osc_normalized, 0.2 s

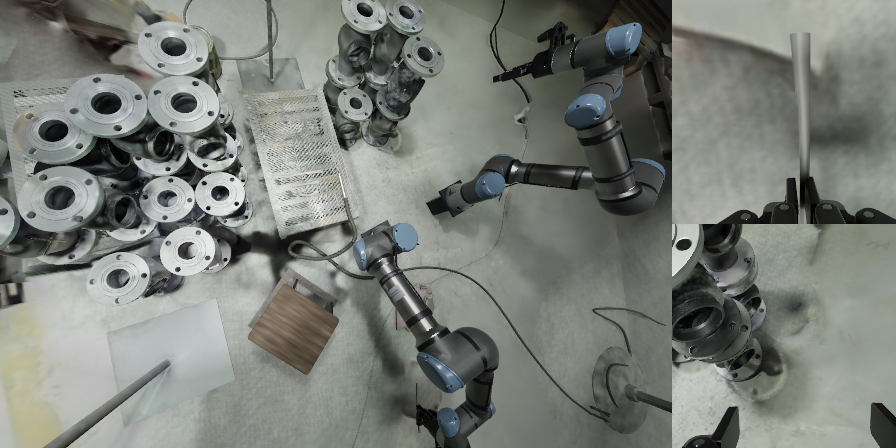R 376 -316 594, 47 0 -88, 0 -100 -1, 88. L -787 470 107, 1 0 -100, 50 87 1, 9. Camera 139 709 1172, 4 -27 -96, -47 -85 22

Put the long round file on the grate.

[0.000, 0.000, 0.000, 0.000, 0.000, 0.000, -1.00, 0.282, 0.056, 0.195, 0.000, -0.002, -0.073, 0.99]
